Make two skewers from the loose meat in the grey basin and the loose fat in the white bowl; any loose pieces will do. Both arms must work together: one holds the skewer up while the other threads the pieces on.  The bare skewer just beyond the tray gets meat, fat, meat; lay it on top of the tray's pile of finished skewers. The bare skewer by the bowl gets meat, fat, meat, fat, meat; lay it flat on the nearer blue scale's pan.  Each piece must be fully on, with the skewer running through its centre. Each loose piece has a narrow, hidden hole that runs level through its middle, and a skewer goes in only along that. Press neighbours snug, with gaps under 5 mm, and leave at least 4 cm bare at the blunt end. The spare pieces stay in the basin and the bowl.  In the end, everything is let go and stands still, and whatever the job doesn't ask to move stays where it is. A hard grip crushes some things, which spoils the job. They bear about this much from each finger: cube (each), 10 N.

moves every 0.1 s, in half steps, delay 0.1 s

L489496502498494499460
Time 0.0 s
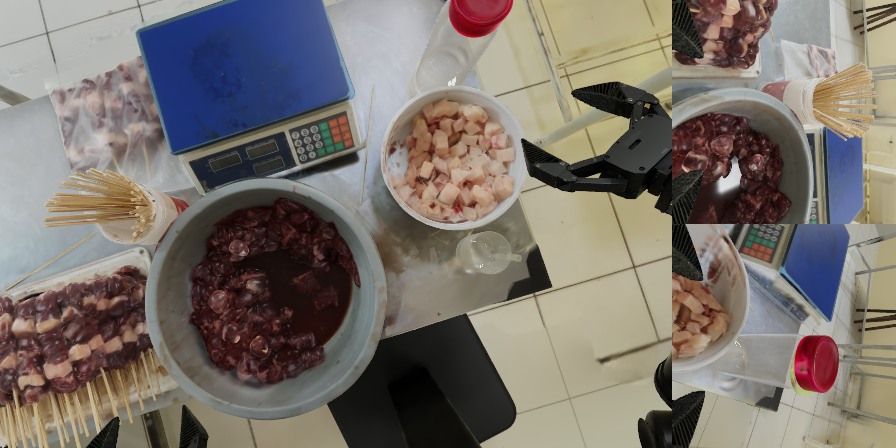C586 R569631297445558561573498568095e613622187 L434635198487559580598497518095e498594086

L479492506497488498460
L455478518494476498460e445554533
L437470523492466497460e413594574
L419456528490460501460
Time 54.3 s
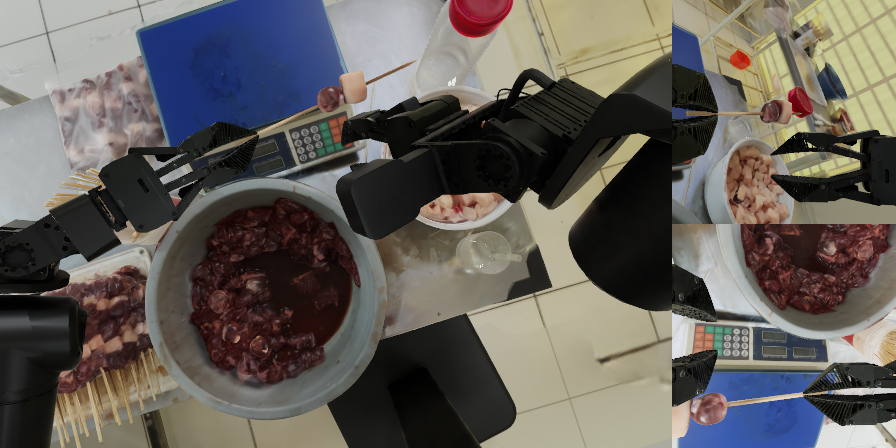C586 R503621277450585516465463586028e607575268 L475613284577535553538542418003e422590163

R458590412468522515500
R461578410467530510500
R467566409467536507500
R470558425470550506500
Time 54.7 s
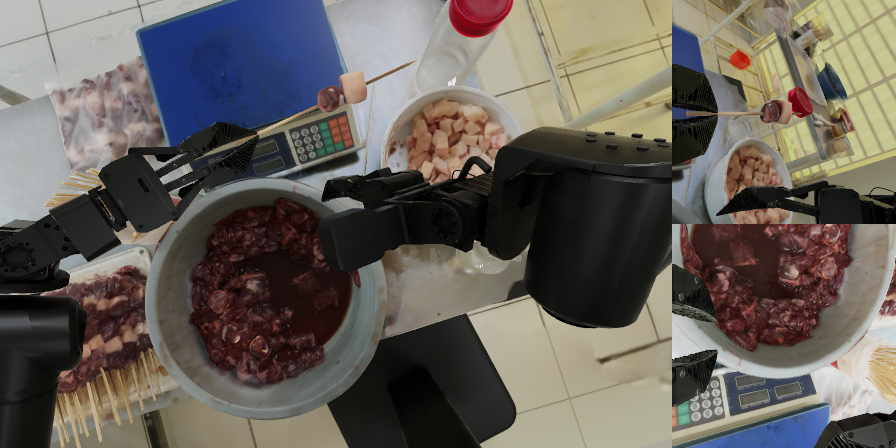C586 R496637262444582508480477595028e601596259 L475613284577535553538542418003e422590163

R469566412465558503500e440588431
R471588406463560497500e441592422
R471606406465560491500e446586419
R477620415469554485500e452570427
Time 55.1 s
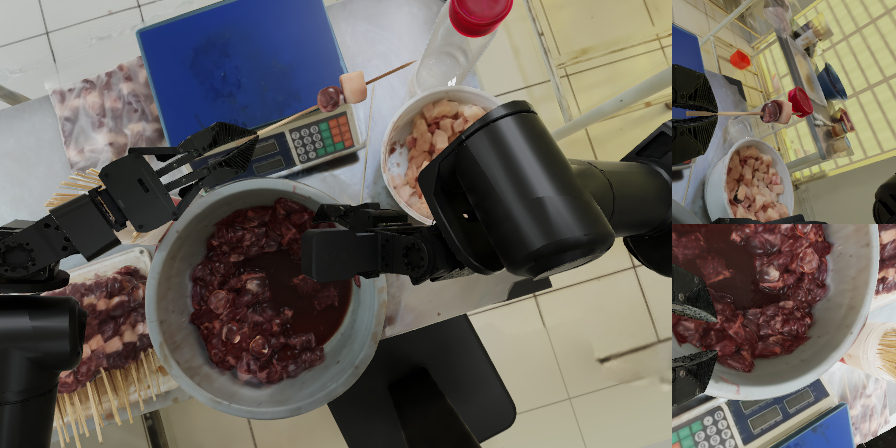C586 R490646254444582512504488599028e595604253 L475613284577535553538542418003e422590163

R484626422474542481500e456554440
R493592442484520485500
R493548471494510491500
R496520488498504496500e495496504
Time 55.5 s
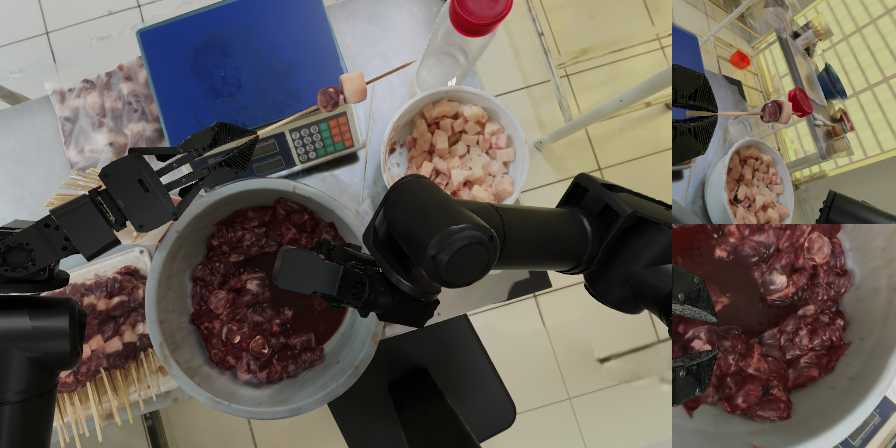C586 R487665243455588514529500596028e588613244 L475613284577535553538542418003e422590163

R499508490e502492511
hold
hold
R502502497
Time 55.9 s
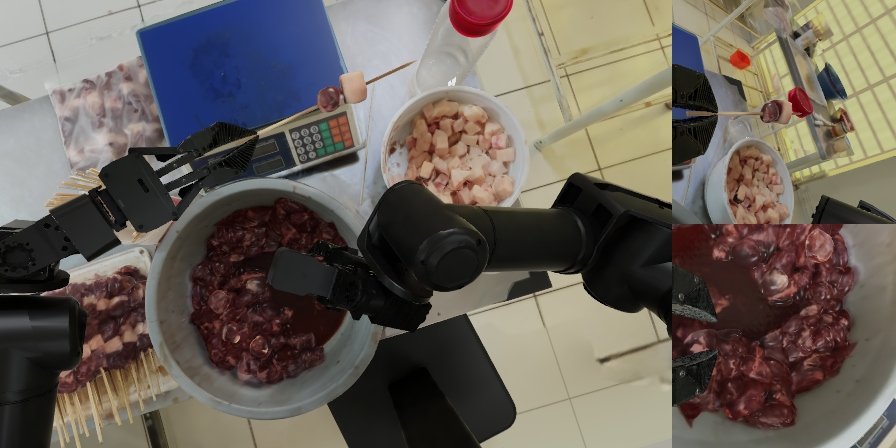C586 R487667242456589514530500596028e588612244 L475613284577535553538542418003e422590163

R502502497
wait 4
R496508499
R492516502
R485530504
R481538504e490494508
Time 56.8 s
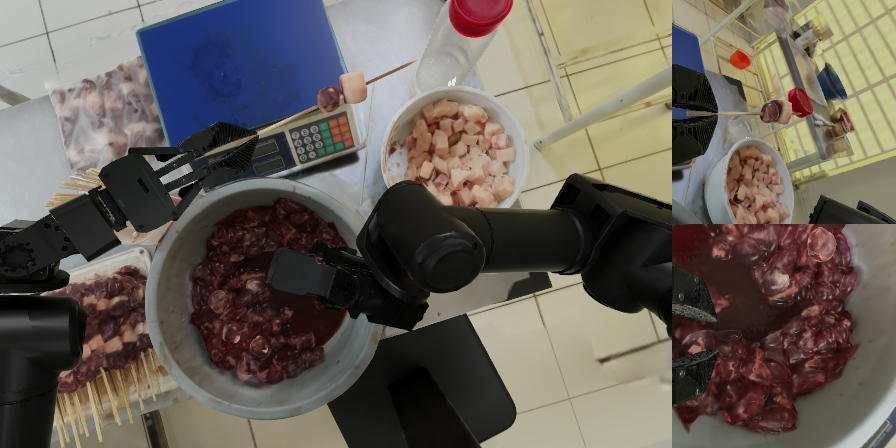C586 R486669242456589513529500596028e587612244 L475613284577535553538542418003e422590163

R479540503e489494509
R482540509
R486532507500500500495
R488524504500500500495
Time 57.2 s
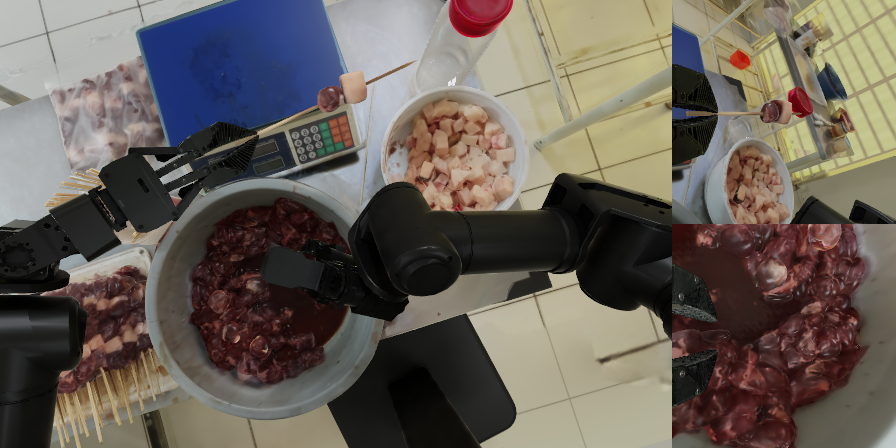C586 R482677243456589513529500596027e585612245 L475613284577535553538542418003e422590163

R491514503500500500494
R493508500500500500494
R496504502500500500494
R497500501500500500494
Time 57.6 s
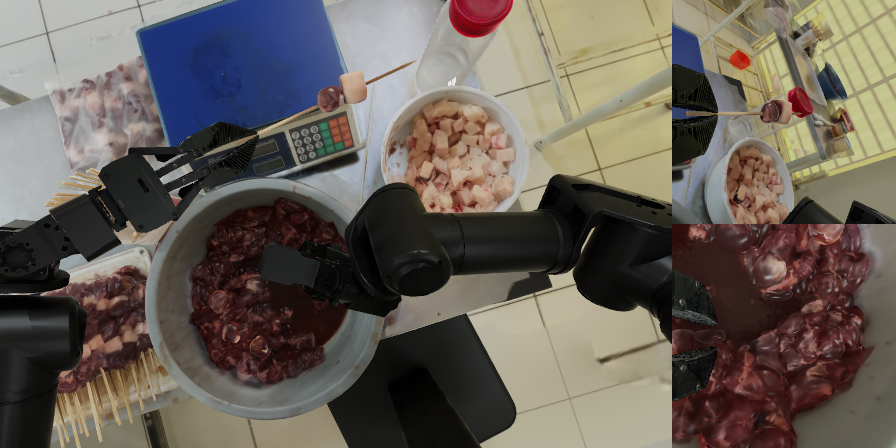C586 R481680243456589513529501596020e584612245 L475613284577535553538542418003e422590163

R499498502502500501495
hold
hold
hold
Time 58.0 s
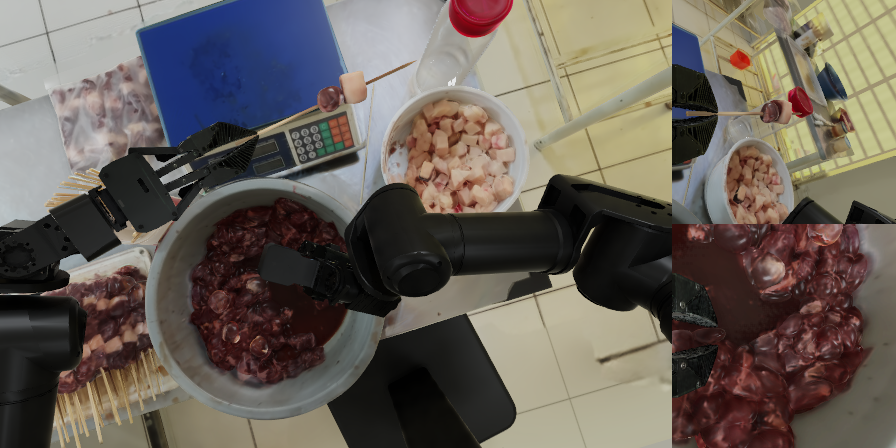C586 R480680243456589513529501596018e584612245 L475613284577535553538542418003e422590163

R500498500501500498507
R500494500
R497474501
R500458507501500503500
R496434514503500507500
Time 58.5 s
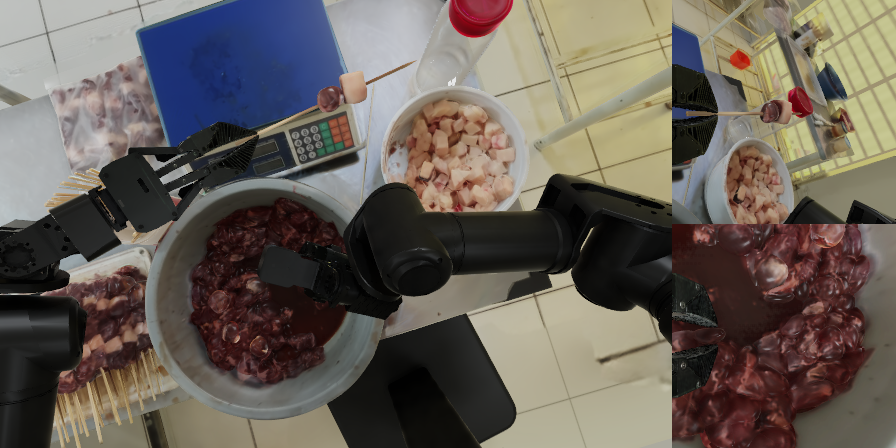C586 R481678243457589513529500596018e584612245 L475613284577535553538542418003e422590163

R502420518504500508500
R503404524506500509500
R507398526508500510500
R511402534509498511500
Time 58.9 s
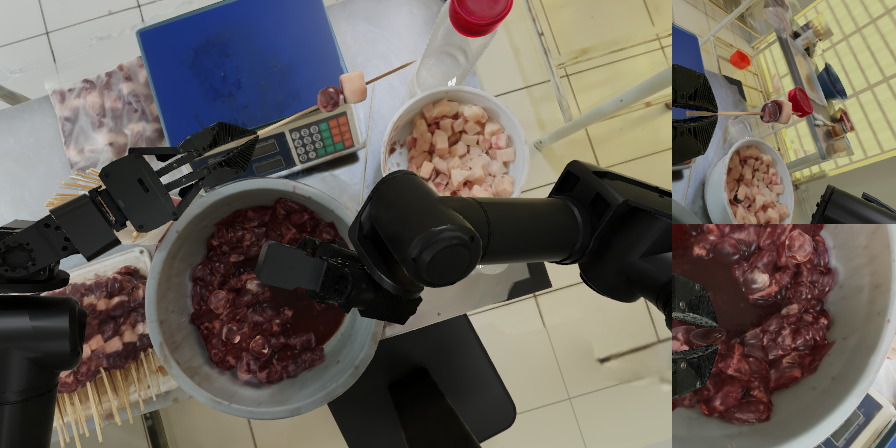C586 R482661245452587515529499596018e586609249 L475613284577535553538542418003e422590163

R520408539509496511500e532458543
R542424556512492511500e560448547
R561436571516486508500
R581450587519484508500
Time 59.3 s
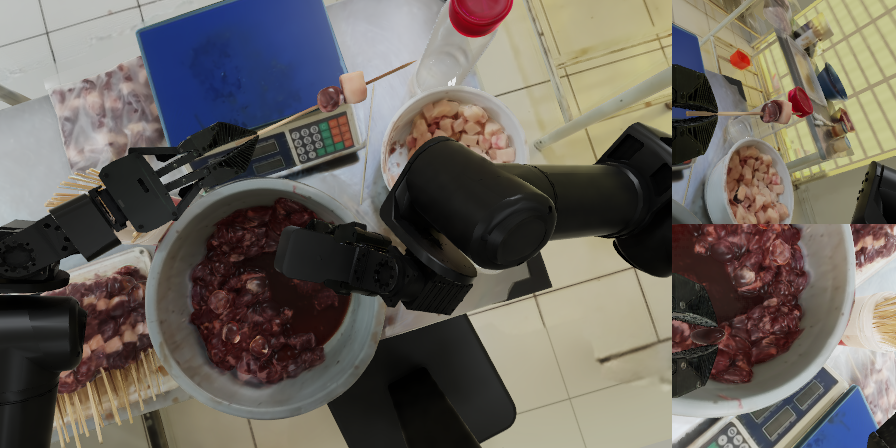C586 R488644252445582516522496597018e595601255 L475613284577535553538542418003e422590163

R588454592521484509500
R598460591520484506500e643414501
R600462588520482506500e649394489
R605464591521482504500
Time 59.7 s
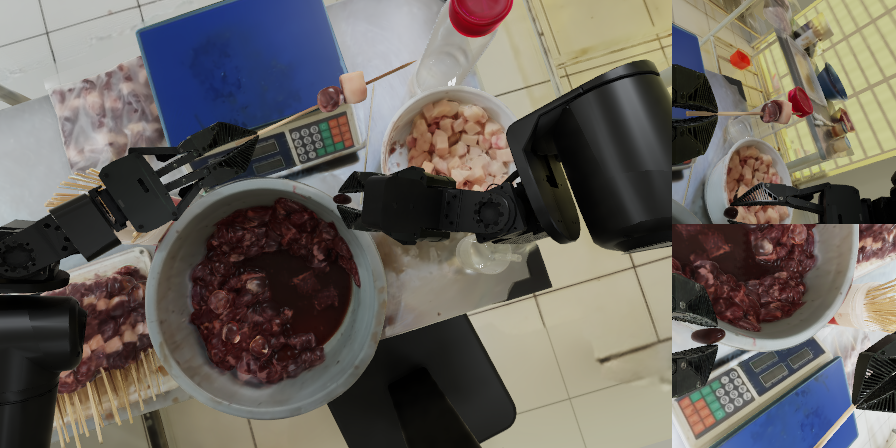C586 R503635269436575517509485599018e620587257 L475613284577535553538542418003e422590163

R608470586521484502500
R603472587520484499500
R600476585518482495500
R585472590519478486500
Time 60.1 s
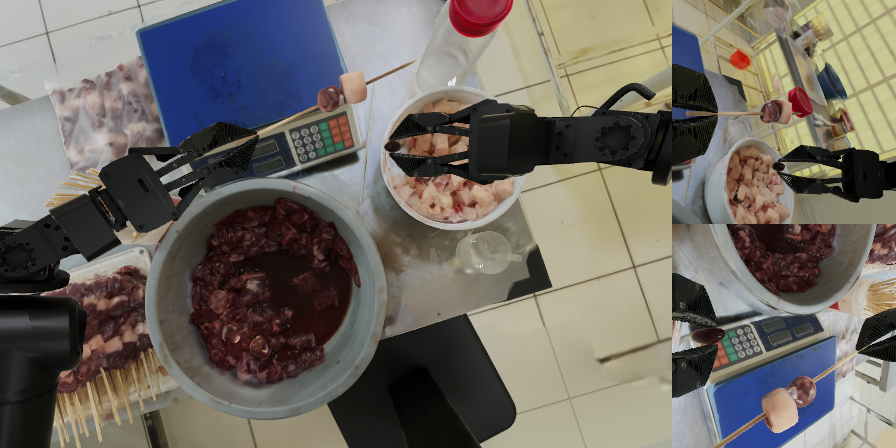C586 R521626286430569516494471596018e643566249 L475613284577535553538542418003e422590163

R569468591520476480500
R538454588520476480500
R523450585522478478500
R499450564517484485500
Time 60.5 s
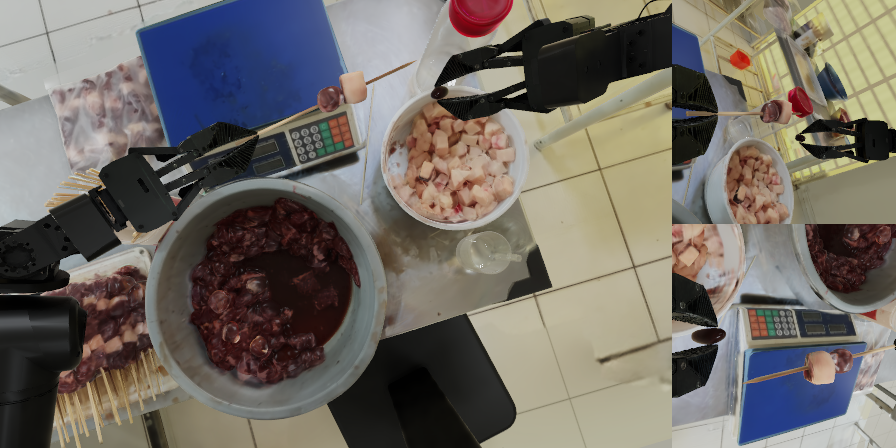C586 R535621302439578513470462588018e645560248 L475613284577535553538542418003e422590163

R486458546510488492500
R482472524506494499500
R482482512
R488492504e489516505
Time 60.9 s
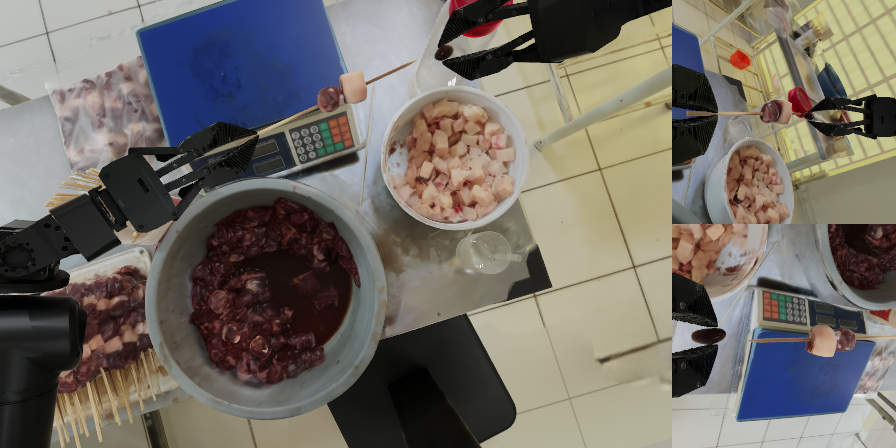C586 R534614310443581514462459583018e640564252 L475613284577535553538542418003e422590163

R493496500e493514503
R496500499
hold
R499496502
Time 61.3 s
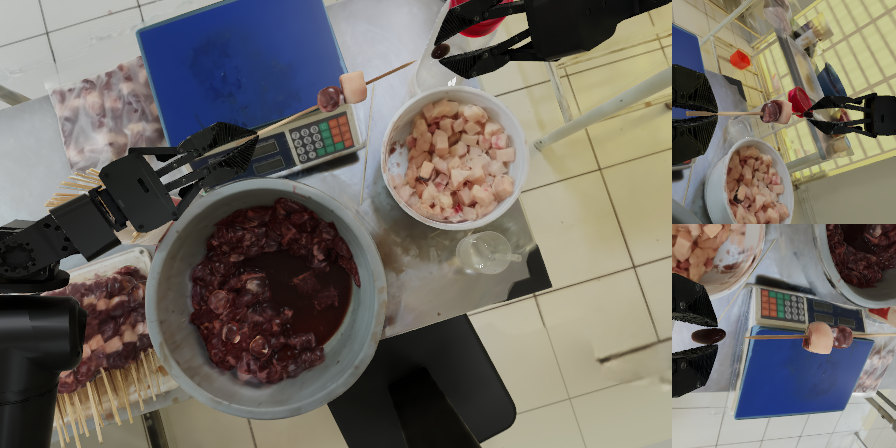C586 R533614310443581514462458583018e639565253 L475613284577535553538542418003e422590163

R499496502
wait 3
R497500501
R496500499
R489502498499498502500
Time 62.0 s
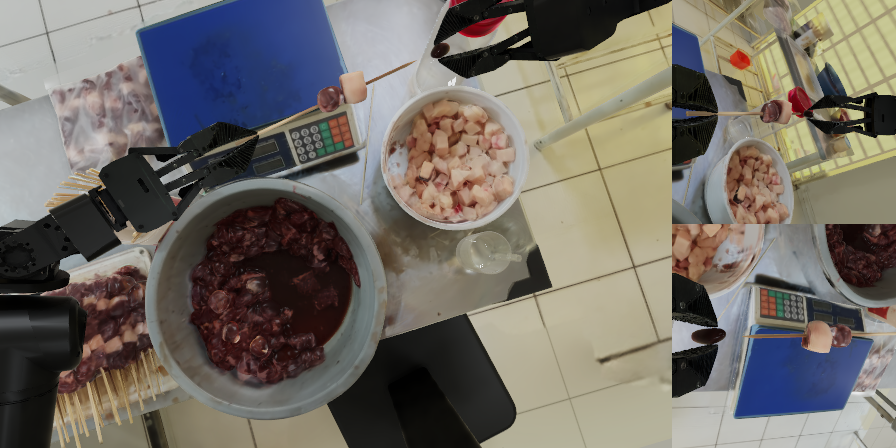C586 R532614310443581514462458583018e639566253 L475613284577535553538542418003e422590163

R485502497
R483504493
R481504490
R477502487
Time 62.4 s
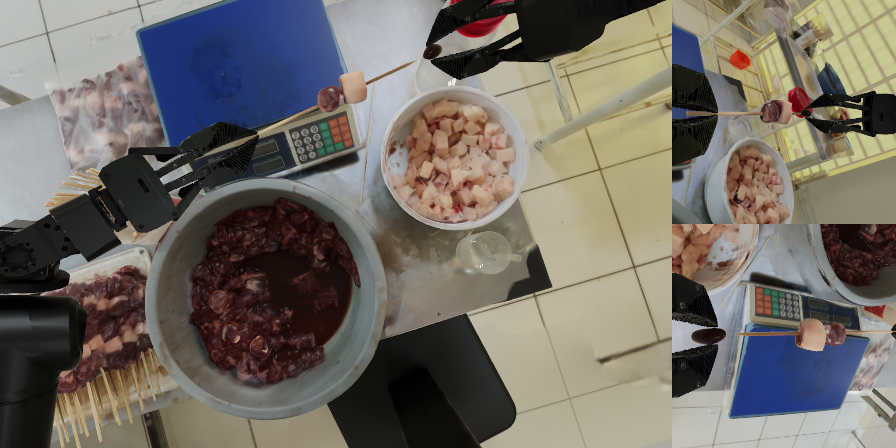C586 R529614310442580514462458583018e638567254 L475613284577535553538542418003e422590163

R477500487
R474500485
R471500486
R463500480
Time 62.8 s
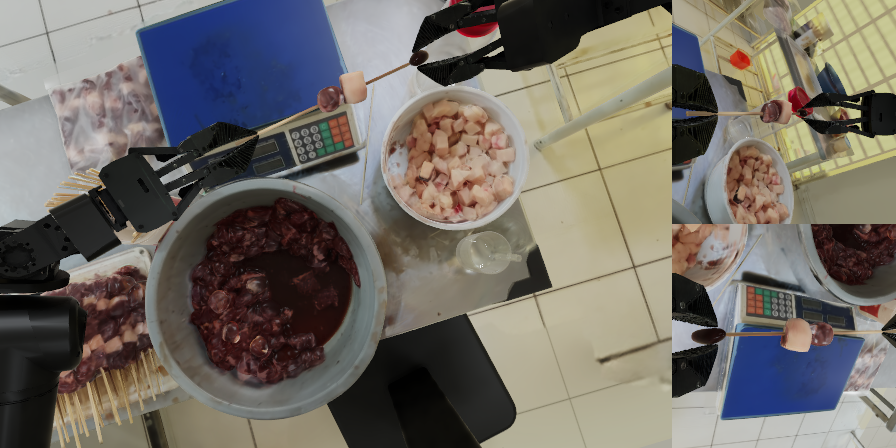C586 R525614308442580514462458583018e634569256 L475613284577535553538542418003e422590163

R455500477
R448498473
R447498472
R453498473
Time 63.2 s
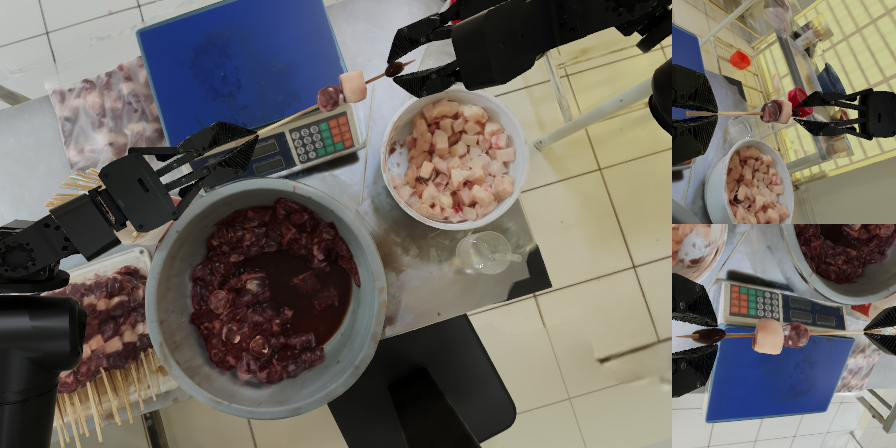C586 R517614304442580514462458583018e629573259 L474613284577535554538542418003e422590163

R459498478
R474500485
R483500489e486514503
R492500494
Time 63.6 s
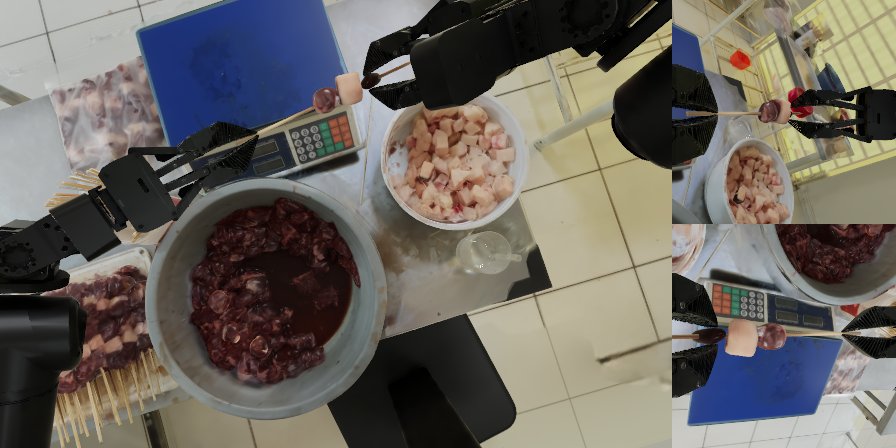C586 R510614301442580514462458582018e623575262 L474613284577535554538542418003e422590163

R496500495
hold
hold
R500500500500500500515
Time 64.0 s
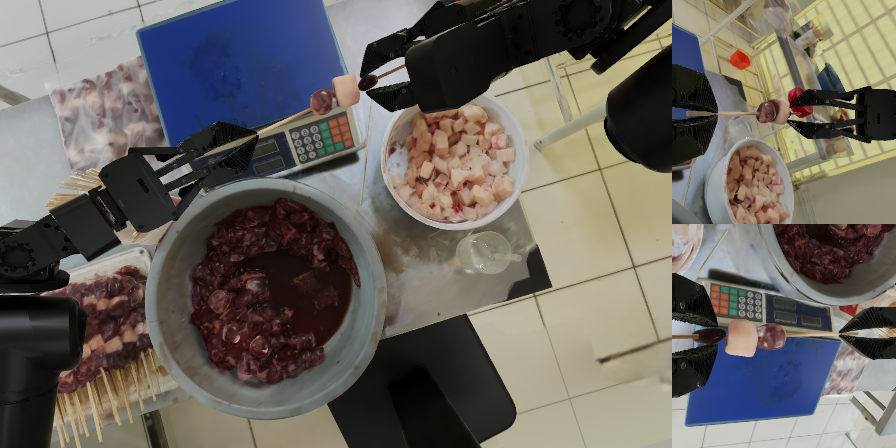C586 R509614300442580514462458582018e622576262 L474613284577535553538542418003e422590163

R500500500500500500514
R500500500500500500511
R500500500500500500505
hold
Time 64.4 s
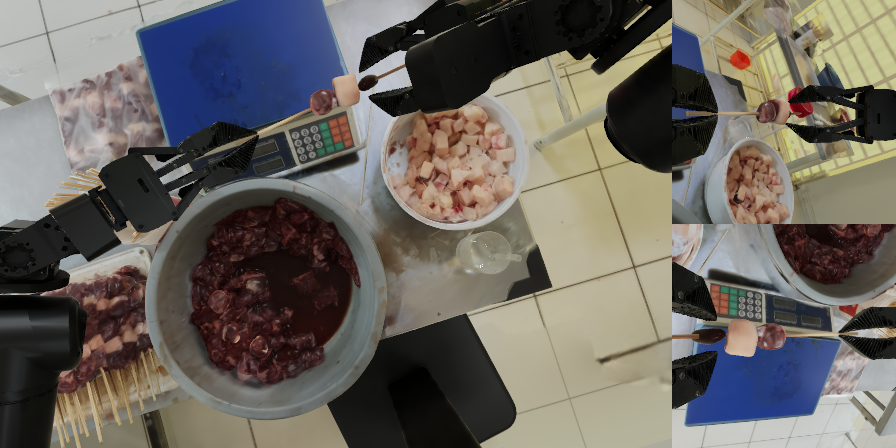C586 R509614300442580514462458582031e622576262 L475613284577535553538542418003e422590163

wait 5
R503496499
R506492499
R518476495
R529464493
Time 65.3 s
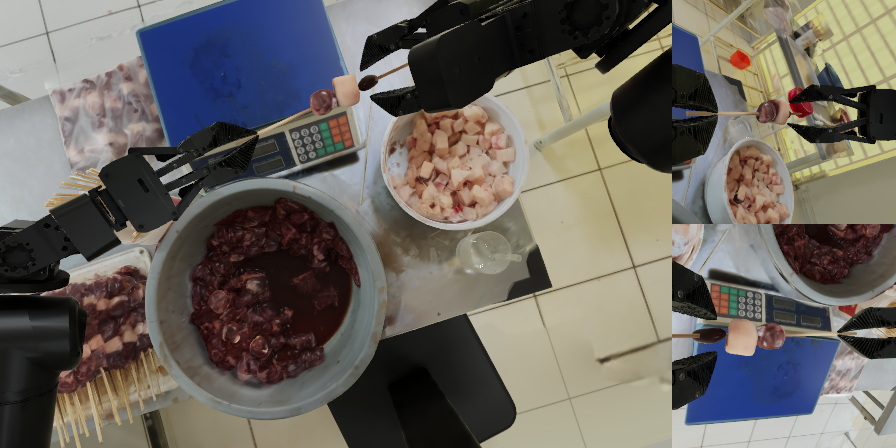C586 R510612300442580513462458582032e623576262 L475613284577535553538542418003e422590163

R537450495 L492500487
R542446494500498500500 L484498473500496500498
R535456497502496497500 L468498443499488502498
R529468500505496496500 L458498422499484502498
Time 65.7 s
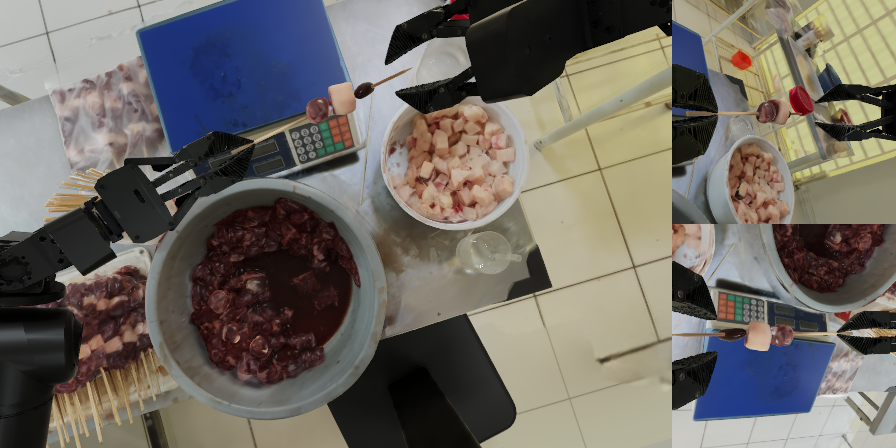C586 R517603298442581512460459582032e628571260 L473613279576535555540542419003e421588157

R517480497505494496500 L450502402498484503498
R514490497503494495500 L448504391498482503498
R514494497503492492500 L444504386498480503498
R514498497503492492500 L445508384496480502498
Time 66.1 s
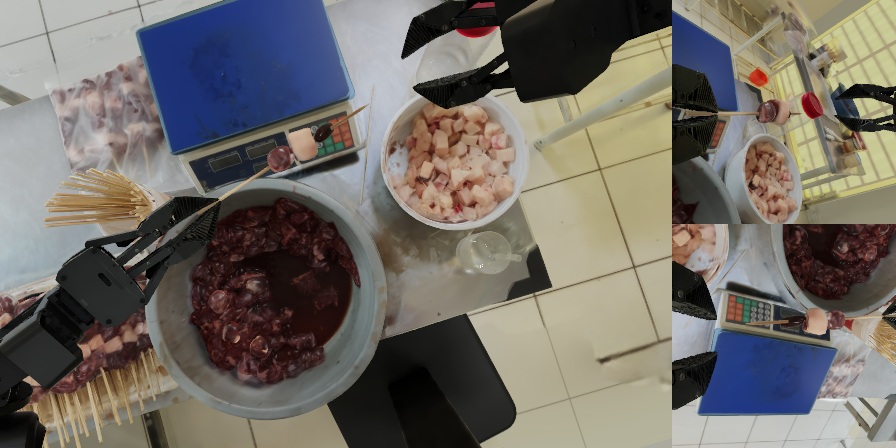C586 R521600297444582511455458579032e631568259 L462612260567536565550543425003e416573134

R513496499503492495500 L443510388494478498498
R514496497503492495500 L441516386491474496498
R513502502503492492500 L436518386488470492498e524350478
R511506505504490491500 L435518388486468488498e529370493
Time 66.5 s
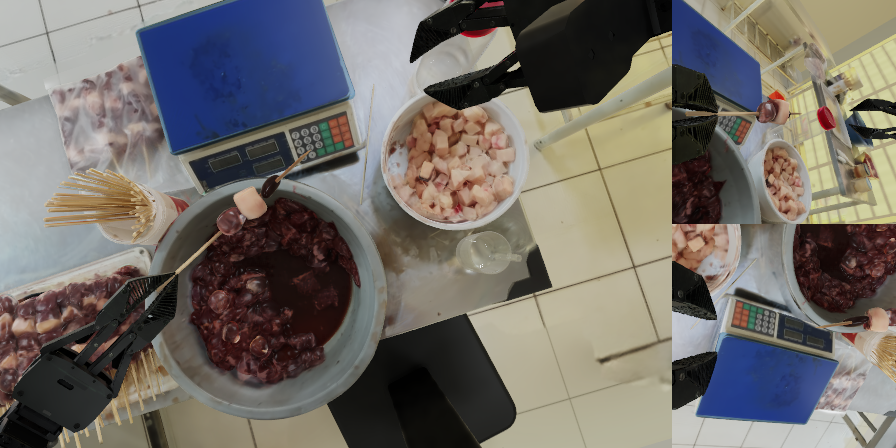C586 R523599296447584510448459575032e632566259 L449611238555535576564541435003e418545119

R508522517506486487482 L436526386484466487498
R503538528507482486482 L435518388487464487498
R498560539508476481486 L433514388487464487498
R497572548510472478494 L431512390487464487498
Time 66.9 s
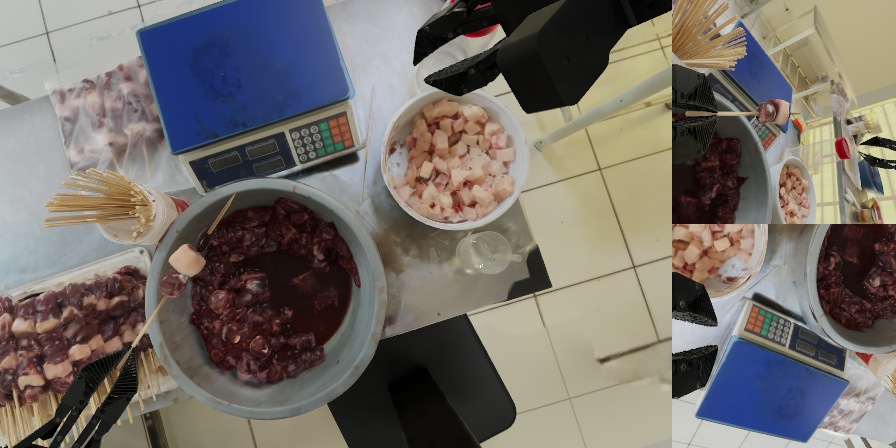C586 R524604300455589509435460565017e629567261 L437613216539537585582529450003e424525117

R494578549508472477500 L428514392487464487498
R492578548507472478500e445530521 L428514395490464486498
R492580545508474481500e445530518 L427522408492462487498
R492586541507476483500 L423530420493462488498
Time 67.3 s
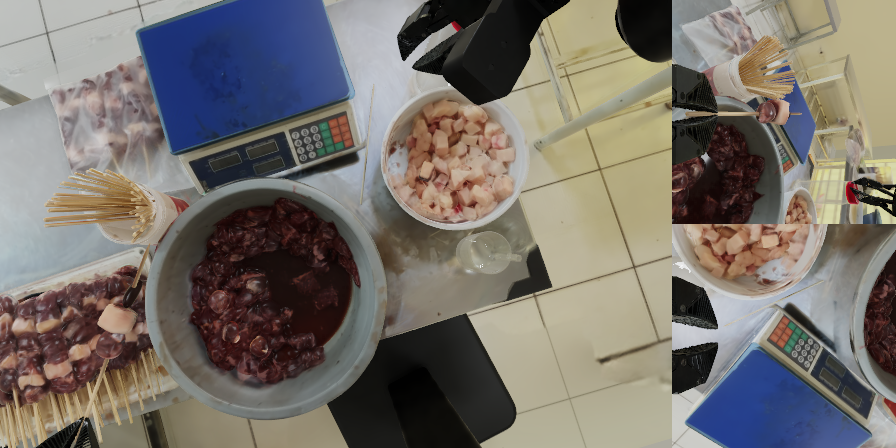C586 R524619311468594508417468545014e620571265 L422615195520539590594517472003e427520115

R495590537506476480500 L421540443498462489498
R493586539508478481500 L421548457499462490498
R491582535507478483500 L421550467502462489498
R491582532506480484500 L420550469504462491498
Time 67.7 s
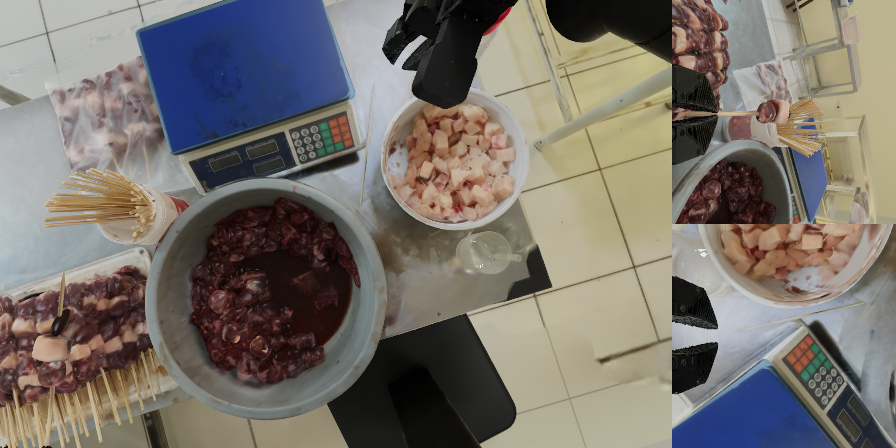C586 R523637319480598509406478528014e609575268 L405622185497539592600508500003e425527113

R490582527506484487500 L428550471503466492498
R491584518505486489500 L433550475503470492498
R491578511501490491500 L444544482502478494498
R493570507501494496500 L460540488501484496498
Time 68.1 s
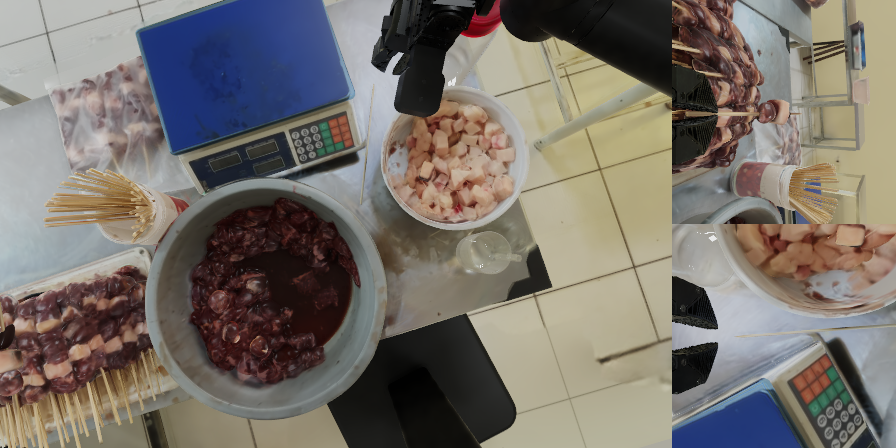C586 R521654324487599511402486516014e598578269 L390633179477538590597502524003e422537112

R494548506502496497500 L474526492501490498498
R497534501 L486518496
R497518498 L489508498
R501508498 L496502499
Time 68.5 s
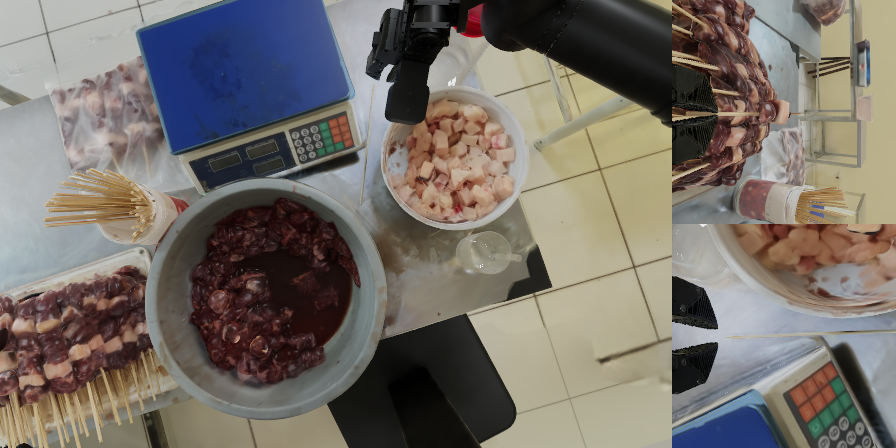C586 R520663326489599512402488513014e593580269 L385638178472538588595500530003e421542112

hold
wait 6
L498504499
L498510499
L499520502
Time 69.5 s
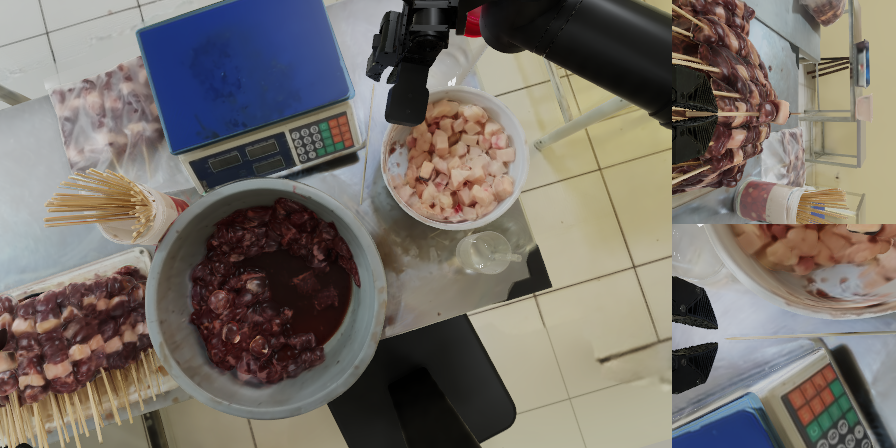C586 R520664325489599512402488513014e593580269 L385639178472538588595500530003e421543112

L499526502
L500522500
L500518500
R498510499 L500510500
